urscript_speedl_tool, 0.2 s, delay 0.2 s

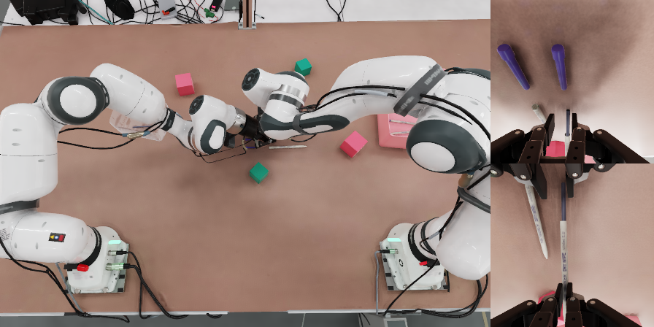R 205 954 506, 56 83 2, -3 0 100, 9. L 95 1017 498, 71 70 2, -3 0 100, 26. Camera 1040, -1 93 36, 100 1 0

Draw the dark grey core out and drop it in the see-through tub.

speedl(in_tool([-0.002, 0.000, 0.001, 0.00, 0.00, 0.00]), a=5) # right
rq_move(255) # right
speedl(in_tool([0.002, 0.001, 0.000, 0.00, 0.00, 0.00]), a=5) # left
rq_move(181) # left
